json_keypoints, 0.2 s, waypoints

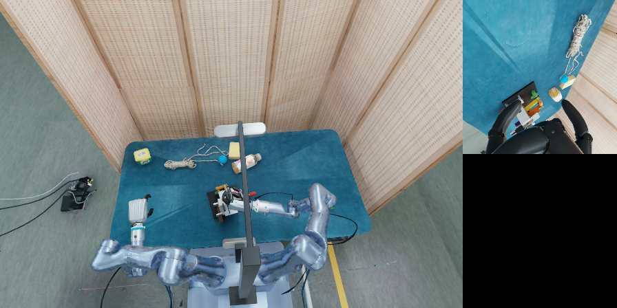R 363 25 240, 84 32 -43, -35 93 1, 30, tips -31 98 112, -51 121 134, -52 87 95, -55 85 65, -70 83 53. L 332 409 206, 53 -50 -69, 82 7 57, 51, tips 25 94 124, 45 132 141, 38 76 82, 48 74 63, 62 70 51. Camera -181 36 1406, 54 -2 -84, -6 -100 -1
{"right": {"points": [262.2, -14.3, 292.3, 371.9, 1.4, 240.1, 354.3, 47.9, 240.7], "thumb": [-31.4, 98.5, 111.9], "index": [-51.5, 120.8, 134.0], "middle": [-52.4, 86.8, 94.9], "ring": [-55.1, 84.6, 64.8], "little": [-70.4, 82.7, 53.1]}, "left": {"points": [268.8, 468.3, 288.7, 361.3, 411.4, 226.5, 303.3, 406.2, 185.7], "thumb": [24.6, 94.3, 124.1], "index": [44.9, 132.0, 140.5], "middle": [38.2, 75.8, 82.4], "ring": [48.3, 74.5, 63.2], "little": [62.4, 70.3, 51.2]}}

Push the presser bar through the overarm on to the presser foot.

{"right": {"points": [262.8, -14.5, 293.8, 373.9, -1.3, 242.3, 354.0, 51.2, 243.3], "thumb": [-31.2, 98.7, 111.4], "index": [-51.4, 120.2, 133.8]}, "left": {"points": [268.8, 468.2, 288.9, 362.0, 411.5, 227.1, 302.8, 406.2, 185.4], "thumb": [24.5, 94.5, 123.8], "index": [44.9, 131.5, 140.5], "little": [62.3, 70.3, 51.1]}}
